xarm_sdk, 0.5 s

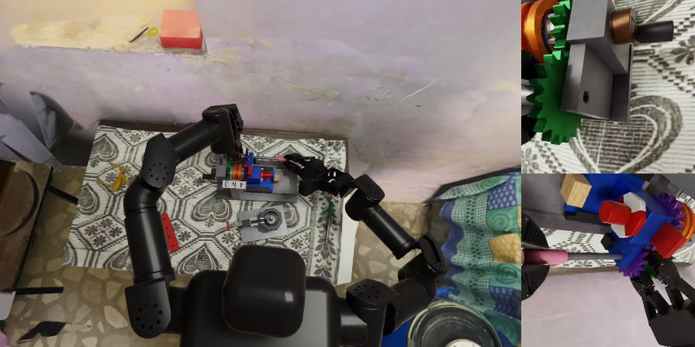R 512 -71 90, 50 73 -47, 68 1 73, 17. L 516 111 87, -23 -20 -95, 97 1 -23, 22. Camera 68 15 1243, 32 1 -95, 6 -100 1
right.set_servo_cartesian([512.4, -71.0, 90.4, 122.6, -29.3, 128.4])
right.set_gripper_position(153)
left.set_servo_cartesian([515.6, 111.4, 87.2, -166.2, 11.3, 93.5])
left.set_gripper_position(198)

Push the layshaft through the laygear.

right.set_servo_cartesian([512.0, -36.7, 91.6, 125.7, -31.2, 126.8])
right.set_gripper_position(0)
left.set_servo_cartesian([515.7, 111.7, 87.0, -166.2, 11.3, 93.5])
left.set_gripper_position(0)
